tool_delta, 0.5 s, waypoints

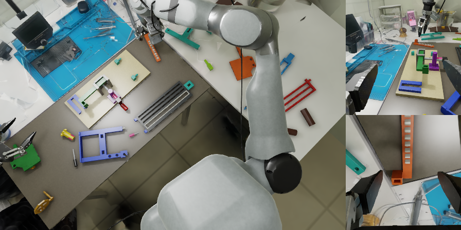R -97 994 607, -9 98 19, -91 0 -42, 71. L -480 860 198, 53 17 83, 84 0 -53, 79. Camera 1074, 0 96 26, 100 0 0

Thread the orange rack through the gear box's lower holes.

R501497566500500500478 L500500500500500500501
